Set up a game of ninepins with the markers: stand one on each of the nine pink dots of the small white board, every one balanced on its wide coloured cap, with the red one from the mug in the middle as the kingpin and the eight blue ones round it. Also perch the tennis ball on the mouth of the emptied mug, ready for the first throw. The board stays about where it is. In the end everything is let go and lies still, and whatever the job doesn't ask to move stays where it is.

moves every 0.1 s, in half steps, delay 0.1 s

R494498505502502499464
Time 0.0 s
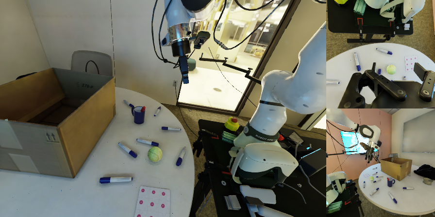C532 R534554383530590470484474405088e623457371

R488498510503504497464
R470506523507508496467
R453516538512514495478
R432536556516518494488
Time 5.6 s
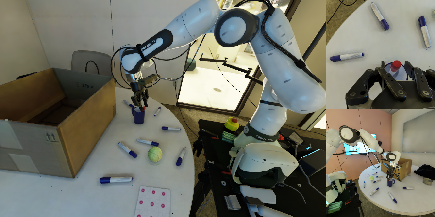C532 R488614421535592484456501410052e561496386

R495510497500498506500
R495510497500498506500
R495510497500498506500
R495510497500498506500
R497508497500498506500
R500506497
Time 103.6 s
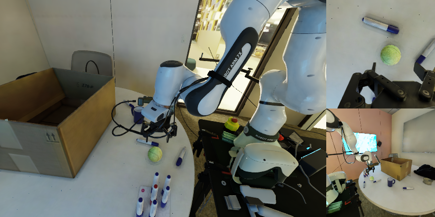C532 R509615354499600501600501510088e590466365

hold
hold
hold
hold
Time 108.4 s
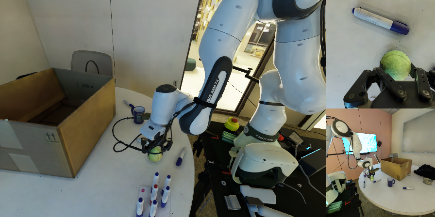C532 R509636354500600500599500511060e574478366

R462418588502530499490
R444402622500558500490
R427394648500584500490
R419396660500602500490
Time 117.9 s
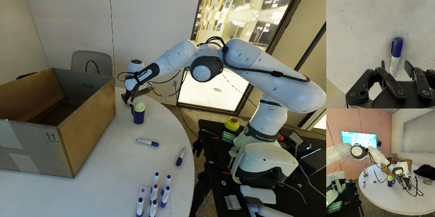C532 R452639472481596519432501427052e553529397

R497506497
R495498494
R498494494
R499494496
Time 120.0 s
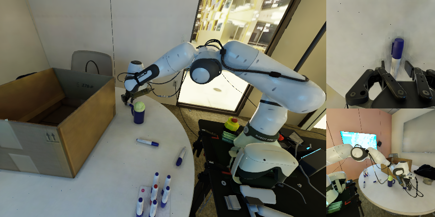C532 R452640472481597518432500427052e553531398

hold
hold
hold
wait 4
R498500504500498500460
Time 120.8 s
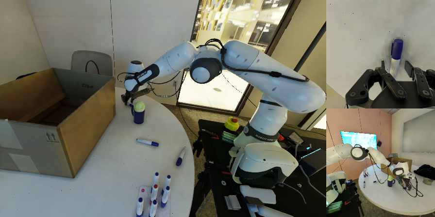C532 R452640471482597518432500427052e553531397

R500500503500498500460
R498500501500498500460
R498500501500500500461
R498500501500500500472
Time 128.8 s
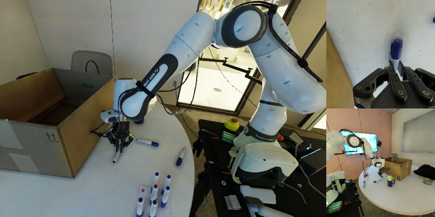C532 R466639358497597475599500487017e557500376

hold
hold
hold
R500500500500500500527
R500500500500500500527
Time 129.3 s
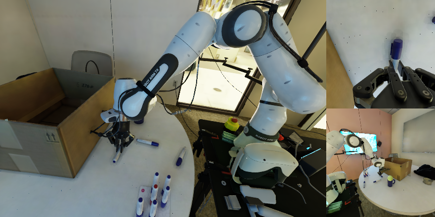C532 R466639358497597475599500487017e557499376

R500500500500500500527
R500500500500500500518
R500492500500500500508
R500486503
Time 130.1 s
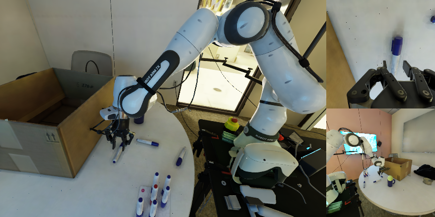C532 R465635358496597476599501486044e559497375

R508468482551500488507
R508478469556500489507
R501484462562500489506
R494486463566500491500
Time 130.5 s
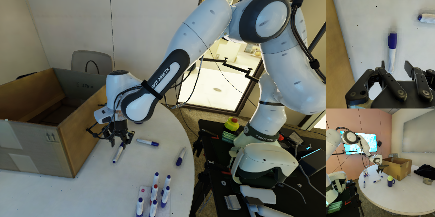C532 R467630355500600497599500487052e561493363

R487492466573500490500
R478498466579500490500
R471510470579500493500
R465520475577500494500
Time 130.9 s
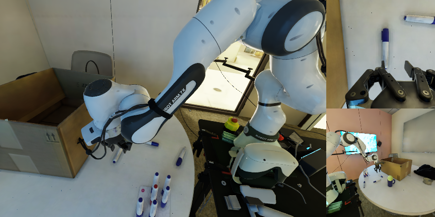C532 R469626348507595529599497487052e563496346

R461526486571498497500
R459528496564498498500
R460532506555498500500
R462534511548498501500
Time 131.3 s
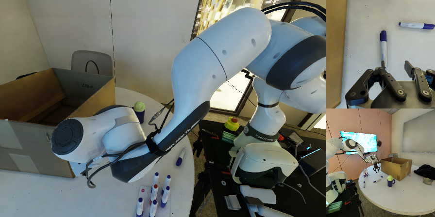C532 R469628344511582556599496486052e562508332

R464540520534498502500
R470546526524498503500
R474542525517498504500
R478536524514498504500
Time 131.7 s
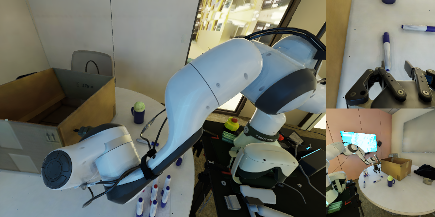C532 R468633346512574566599497486052e559520329

R481526514511498504500
R479518510510498505500
R480514507508498506500
R481514506508498506500
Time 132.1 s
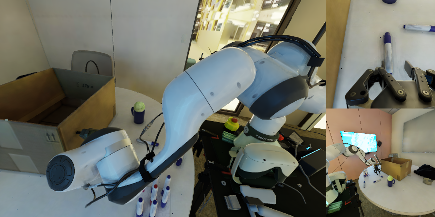C532 R468636349512573568599497486052e559523329

R481516506508498506500
R481516506507496505500
R481516506507496505500
R480514504507496505500
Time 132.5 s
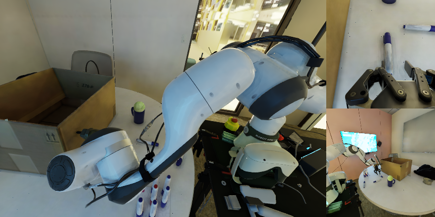C532 R468637349512573568599497485052e558523329

R480514504507496505500
R480514501507496505500
R480514501507496505500
R483514502507496505500
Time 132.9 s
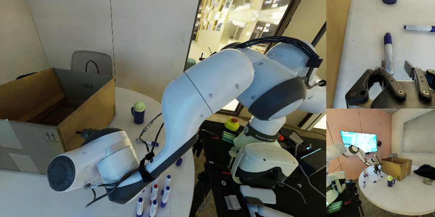C532 R467637349512572568599498486052e558524329

R487510500
R493506501
hold
R500496500
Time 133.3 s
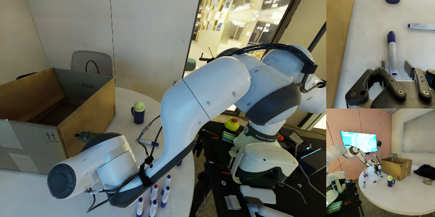C532 R465639350509570571599500487052e558527329

R500494500
R503494500
R506496500
R506496500
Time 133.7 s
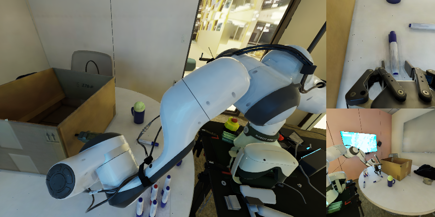C532 R465639350509570570599500487052e558527329

R506496500
R506496500
R506496500
R506496500
R506496500
R506496500
R506498500
R504498499
R504498499
R504498499
R504498499
R504498499499500498460
R503498497499500498460
R503500497499500498460
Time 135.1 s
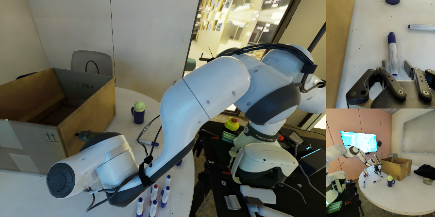C532 R465639350509570571599500487049e558527329

R500502497499500498461
R500502497499500498472
R500502497499500498482
R500492497499500498483
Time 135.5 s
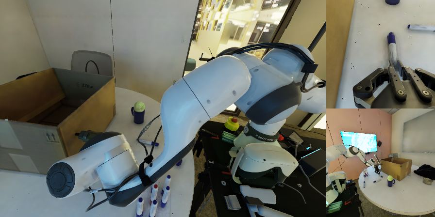C532 R465638350510570571599500487017e558526329

R500482497499500498483
R510460487
R522440476
R546420447497498497490
R569404424495498497490
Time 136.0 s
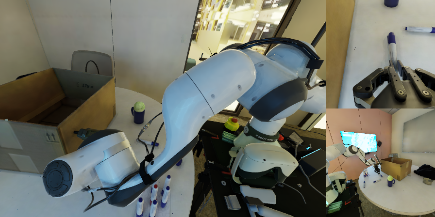C532 R466634348510570570599500486017e559522328

R575414419474492485490
R575426428454488474490
R569442443430482462490
R559452455411476455490
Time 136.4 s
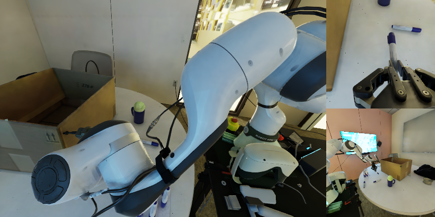C532 R476622334513577562599490492017e565508328

R547458457398472458490
R543460455394468462490
R540464452390466471490
R539470448390466476490
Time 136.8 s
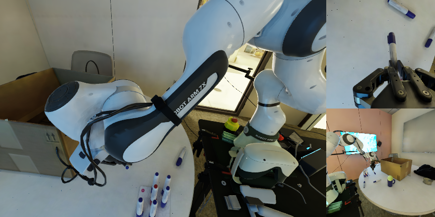C532 R485615326529593523593467516017e566493343

R534478447388466483490
R528482450387468489490
R520490459395472495490
R514492467401476498490
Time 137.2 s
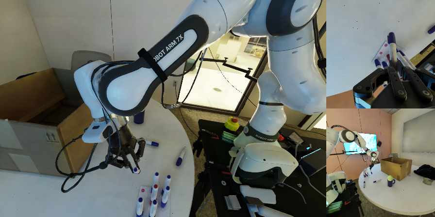C532 R492610318540590482584471546017e565488357

R509502468421482500490
R504514468438488501490
R496522471460496503490
R493524474476500502490
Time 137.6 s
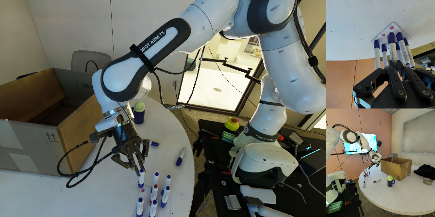C532 R498609313547574451577493564017e563490368

R487518485487502503490
R479512494491504505490
R474510501491504505490
R473510505494506505490
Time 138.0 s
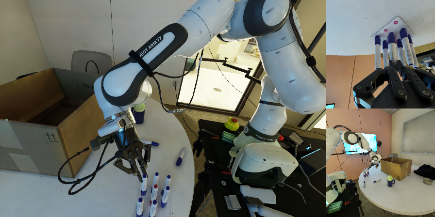C532 R500610310549571448575496566017e562492369

R471510506494506505490
R471510506494506505490
R474514504494506505490
R483518499497504503490
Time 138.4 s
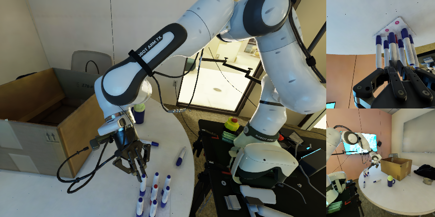C532 R499610310547570447576498565017e562492370

R492520491
R498520483
R502520477
R505520475
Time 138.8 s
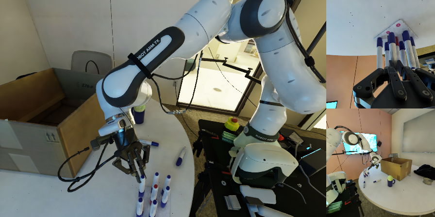C532 R499612310547569445577499564017e561493370

R506520476
R507520481
R505516485
R504514489
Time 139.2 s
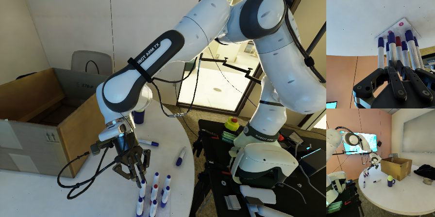C532 R500614307547569445577499564017e560494369

R501510492
R500508494
R500506494
R500506494
R500506494
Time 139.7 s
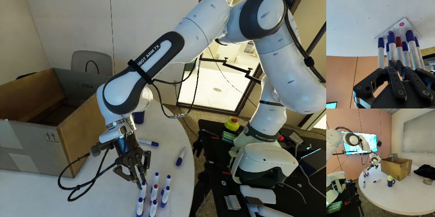C532 R500615307547569445577499564017e560494369

R500506494
R500504497
hold
hold
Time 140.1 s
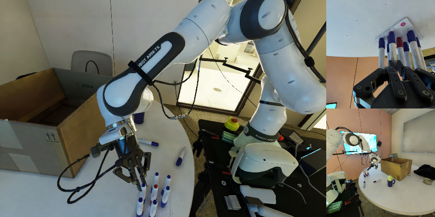C532 R500616306546570445577499564017e560494369

hold
hold
R500500503500500500525
R500500503500500500525
R500500503500500500525
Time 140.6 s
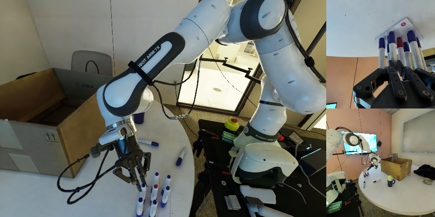C532 R500616305546570445577499564017e560494369

R500500503500500500516
R498492504500500500507
R495484507
R487460516
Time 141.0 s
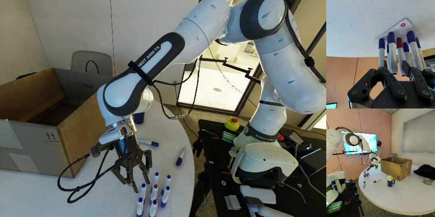C532 R500616306546570445577499564042e560494369

R481438524
R488420535512520490500
R500410543523542478500
R519424550534566463510
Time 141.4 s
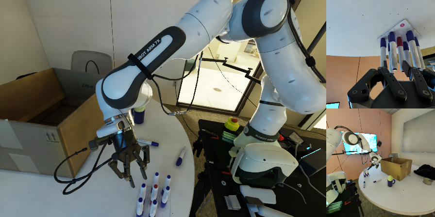C532 R496611308543571445580498560042e562492369

R539442551540582455510
R555464555543592449508
R562480557545598448500
R571492561542600448500
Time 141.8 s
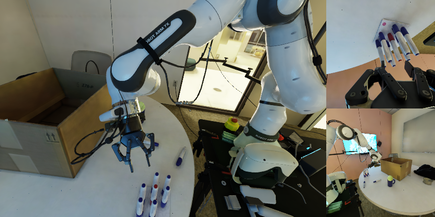C532 R498604316536573441593472523052e569483369

R575498565542602448500
R579502567538602446500
R581504570535602446500
R583508571530604445500
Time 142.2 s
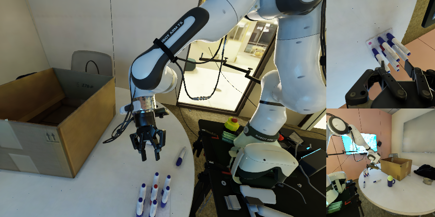C532 R505606324526575439584452476052e577475369

R584510573527604445500
R587514573521604445500
R587518573518606445500
R587520573514606443500
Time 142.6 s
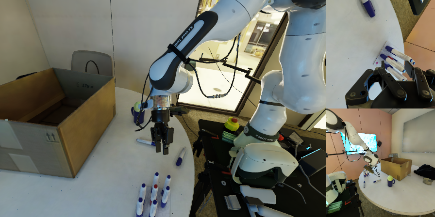C532 R516610337513577438539438431052e585469370

R585522574510606441500
R581522573506604442500
R578522572501604443500
R573522569497604442500
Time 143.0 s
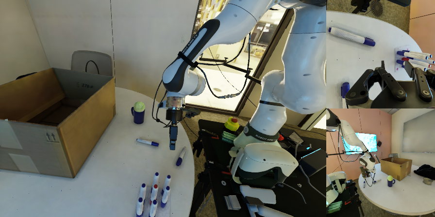C532 R528616349502578438481439423052e590466372

R569524565493606443500
R564524559489604441500
R561524556484604442500
R553526549480602440500
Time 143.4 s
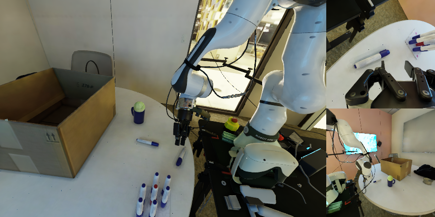C532 R538622360490577437430450449052e591466375

R548528546477602440500
R538530538472600440500
R533532532466600439500
R524534519462594443500
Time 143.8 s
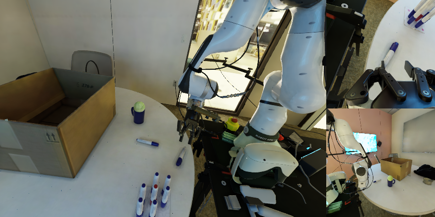C532 R546626369478576439404471498052e591467380

R516536510460588447500
R503538495469560464500
R491538481478534477500
R482534473484516487500
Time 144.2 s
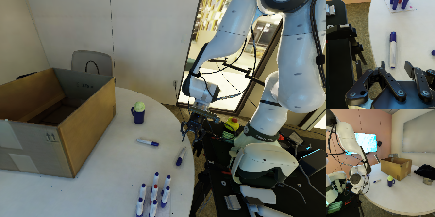C532 R551632372470574439408494538052e586471384

R475530471486510493500
R472524471488506495500
R475518471489502496500
R478512474490502498500
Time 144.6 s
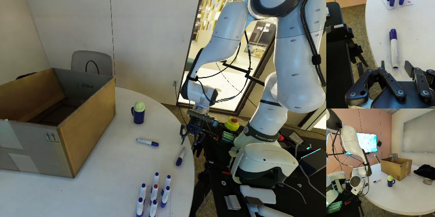C532 R550636371470573439410498543052e582474385

R480508477492500499500
R480506477492500499500
R480506477492500499500
R482506476492500499500
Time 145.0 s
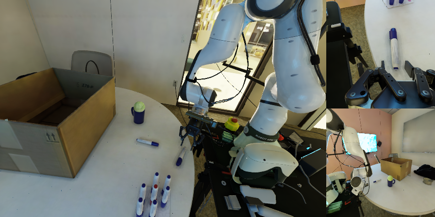C532 R550638370470573439410499543052e580475386

R482508476492500499500
R482506476492500499500
R483504477493500501500
R483502480493498501500
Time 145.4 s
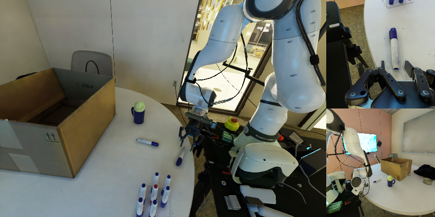C532 R550638370470573439410499543052e579476386

R483500480493498501500
R483500480493498501500
R487500482493498501500
R492502488
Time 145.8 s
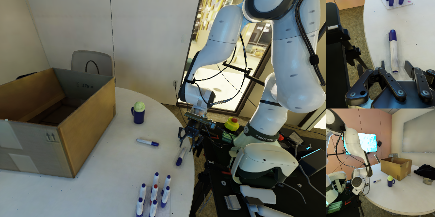C532 R548638369470572438410499543052e578477386

R498500494
hold
hold
R501496502
